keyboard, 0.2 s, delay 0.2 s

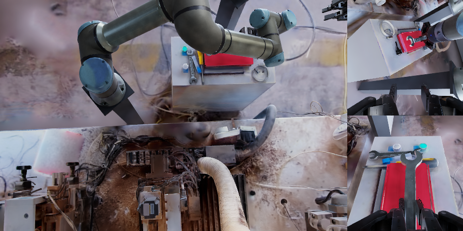R 278 1380 547, -58 81 -9, -6 6 100, 21. L 666 1240 658, -79 61 -3, -59 -74 33, 42. Camera 1658, 0 99 16, 100 0 0

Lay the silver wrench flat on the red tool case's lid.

R> a1 f9 s2 x21
